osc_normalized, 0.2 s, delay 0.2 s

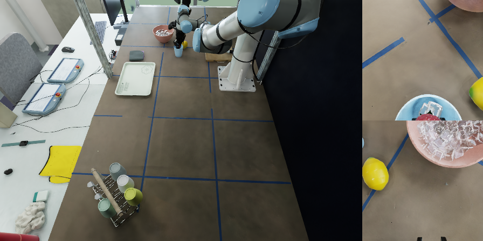R 394 -559 193, 0 0 -100, 51 -86 0, 27. L 449 -278 84, 13 -9 -99, -59 -81 0, 30. Camera 380 1114 1011, 2 -57 -82, -100 -3 -1

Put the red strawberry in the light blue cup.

[0.000, 0.000, 0.000, 0.000, 0.000, 0.000, 0.40, 0.000, 0.000, 0.000, 0.000, 0.000, 0.000, -0.03]
